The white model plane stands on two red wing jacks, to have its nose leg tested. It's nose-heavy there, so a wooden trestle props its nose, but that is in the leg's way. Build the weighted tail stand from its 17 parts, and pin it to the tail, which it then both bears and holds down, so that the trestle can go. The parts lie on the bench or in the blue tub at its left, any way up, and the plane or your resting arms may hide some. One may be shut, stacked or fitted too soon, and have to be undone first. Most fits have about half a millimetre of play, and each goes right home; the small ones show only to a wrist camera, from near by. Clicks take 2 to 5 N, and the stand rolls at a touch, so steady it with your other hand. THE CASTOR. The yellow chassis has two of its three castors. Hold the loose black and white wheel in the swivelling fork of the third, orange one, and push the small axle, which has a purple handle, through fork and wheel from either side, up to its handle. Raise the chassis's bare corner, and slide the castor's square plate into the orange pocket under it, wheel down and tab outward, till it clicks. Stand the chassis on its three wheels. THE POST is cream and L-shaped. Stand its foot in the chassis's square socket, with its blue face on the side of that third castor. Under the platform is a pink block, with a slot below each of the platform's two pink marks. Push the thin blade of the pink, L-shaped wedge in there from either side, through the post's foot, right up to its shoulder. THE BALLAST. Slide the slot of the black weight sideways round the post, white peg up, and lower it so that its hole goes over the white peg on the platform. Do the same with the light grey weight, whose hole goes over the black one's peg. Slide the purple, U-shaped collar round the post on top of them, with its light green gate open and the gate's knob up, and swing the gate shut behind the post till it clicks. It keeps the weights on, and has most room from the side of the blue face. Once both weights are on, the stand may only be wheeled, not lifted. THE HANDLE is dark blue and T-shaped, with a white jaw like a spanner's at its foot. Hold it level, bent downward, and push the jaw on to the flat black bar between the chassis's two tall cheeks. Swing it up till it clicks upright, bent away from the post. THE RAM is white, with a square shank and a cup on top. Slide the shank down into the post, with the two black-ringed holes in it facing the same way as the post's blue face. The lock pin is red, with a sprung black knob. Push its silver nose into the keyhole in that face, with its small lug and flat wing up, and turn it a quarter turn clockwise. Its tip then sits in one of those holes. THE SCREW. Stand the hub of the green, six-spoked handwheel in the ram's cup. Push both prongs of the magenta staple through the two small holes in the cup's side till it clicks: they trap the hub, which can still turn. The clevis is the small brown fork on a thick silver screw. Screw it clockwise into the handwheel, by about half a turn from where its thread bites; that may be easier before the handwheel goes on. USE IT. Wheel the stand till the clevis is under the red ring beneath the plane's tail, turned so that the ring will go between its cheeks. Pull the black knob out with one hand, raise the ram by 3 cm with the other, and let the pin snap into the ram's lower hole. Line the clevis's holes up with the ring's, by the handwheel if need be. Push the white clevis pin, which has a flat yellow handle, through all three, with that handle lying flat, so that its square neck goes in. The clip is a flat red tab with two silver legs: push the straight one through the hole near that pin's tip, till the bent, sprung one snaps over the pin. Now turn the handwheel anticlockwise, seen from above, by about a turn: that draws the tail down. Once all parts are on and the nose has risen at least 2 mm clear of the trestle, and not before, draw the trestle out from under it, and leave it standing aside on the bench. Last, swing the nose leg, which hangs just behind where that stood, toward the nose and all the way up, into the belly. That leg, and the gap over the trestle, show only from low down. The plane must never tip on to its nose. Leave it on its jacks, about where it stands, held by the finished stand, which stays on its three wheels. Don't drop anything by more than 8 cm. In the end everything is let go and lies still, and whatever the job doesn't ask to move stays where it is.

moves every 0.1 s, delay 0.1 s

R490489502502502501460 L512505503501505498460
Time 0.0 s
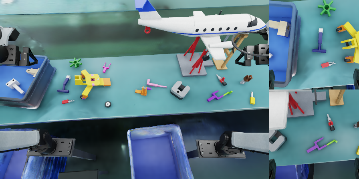C560 R610606342499589546600502499098 L391607344500589546600500499098

R479479505504503503460 L524509505502510495460
R471467508508505504470 L534511507504513493467
R480470508508506504488 L529504504504511493486
R479476512508502504495 L532503501504512493493
R474482518508497503500 L535504501505514492500
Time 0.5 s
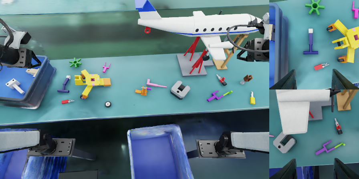C560 R602600343496587550600505500047 L398613347509589545599495490045

R465482524510492503500 L541509501505516491500
R473483519509494503500 L533505500504513493500
R475489518508492502500 L535506499504514493500
R472495520507489502500 L539507500504516492500
R467500521506486502500 L543510499503518491500
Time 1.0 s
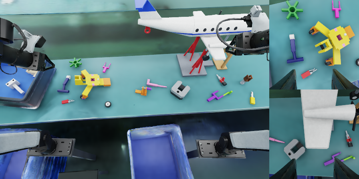C560 R591597351489582556599506511047 L410618348523586545596488474045

R465511519504483501500 L545511499503519490500
R463517517503481501500 L545512500504519490500
R463519514502480501500 L545513499503519490500
R462519512502480501500 L545513498502520490500
R461520510502480501500 L546515499502520490500
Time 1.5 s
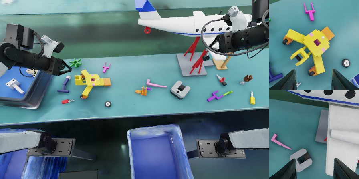C560 R579602359477579557595505531047 L426625350541582541587479454045

R461519509502480501500 L545516499501520491500
R462520506502480501500 L545517497500520491500
R462521505503480501500 L545516497501520491500
R462521503502480501500 L544516497501520490500
R462521500502480501500 L544517496501520490500
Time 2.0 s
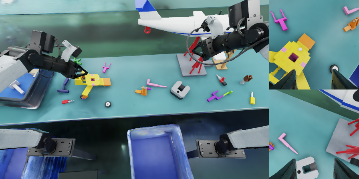C560 R565611363465577554585503552047 L442633351557576531572472436045

R461521499503480502500 L545517496501520490500
R462521497503481502500 L544517494500520491500
R462522495503480502500 L544517494500520491500
R462523493503480502500 L544517494500521490500
R463522492503480502500 L543516494500521490500
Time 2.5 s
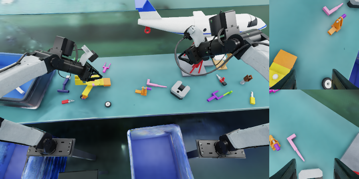C560 R552620363453574548571500570047 L459642352570570517553467422045

R463522489503480502500 L543516494500521490500
R463523487503480502500 L544512496502521489500
R465522485503481502500 L544507498503520488500
R465523483503480502500 L545503500504520487500
R466523482503480503500 L546503500504520487500
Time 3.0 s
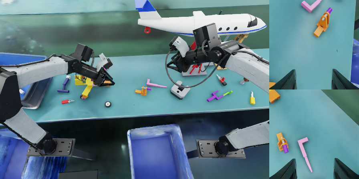C560 R540630360443572540554496584047 L473654350577564498532460414045

R467522481503480503500 L544503500504520488500
R468523479503480503500 L544504500503520488500
R468523477504480504500 L545504501504520486500
R469523476503480504500 L543504500504520486500
R474529476501481504500 L543506501504519487500
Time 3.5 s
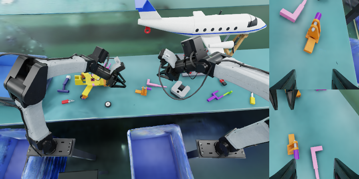C560 R528640354433568530534491594047 L488663351580556481509457410045

R478533477499482505500 L544505503504518487500
R481537477498483506500 L543507503503517488500
R491534483495488505500 L530501501503513490500
R499529488493493504500 L518495499503508492500
R504521494494496503500 L510488499503505493500
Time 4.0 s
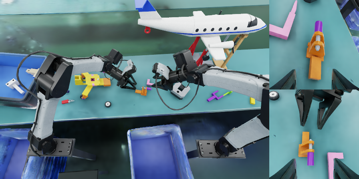C560 R523654348427566518518493598047 L501670352580550468490458410045

R505516498495498503500 L509486500502504494500
R505513500495499503500 L509487501502504494500
R504511500496499503500 L509487500502504494500
R503509499496499503500 L506492498501503496500
R502508499497499503500 L503498497
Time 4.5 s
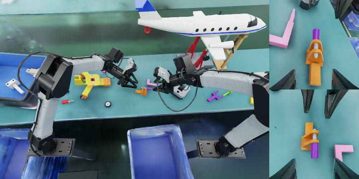C560 R525661347426566514518499598047 L503667353582547467486461409045

R501506500497499503500 L502500499
R502507500497499503500
R502507500497499503500
R502506499497499502500
R500503499498498502500
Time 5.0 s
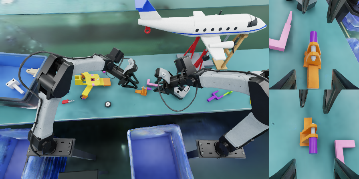C560 R527664348426566513519501598047 L504667352582546465484461410045

R499500499498498503500
R499500499498498503500
R499499499498499503500
hold
hold
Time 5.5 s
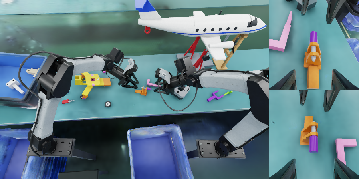C560 R527665347426566512518503598047 L504667352582546465484461410045

hold
hold
hold
hold
hold
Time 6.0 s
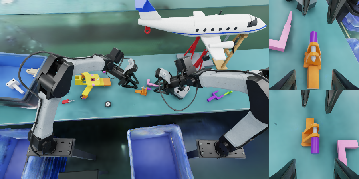C560 R527664347424564510517504598047 L504667352582546465484461410045

hold
R492504501501501500500 L507502498
R485507502502501500500 L515504495
R488509500 L514504495
R488512497 L513506496
R489511499 L510507500
R489512499 L509508501
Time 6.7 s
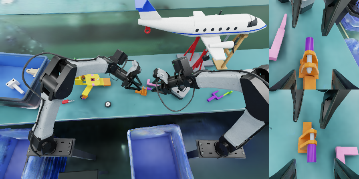C560 R523666349423563512517502599047 L509668350582545464482461410044

R490511499 L508509499500499501500
R491508500 L507508499
R491507500 L507507500
R491506500 L507506500
R492504500 L505504501
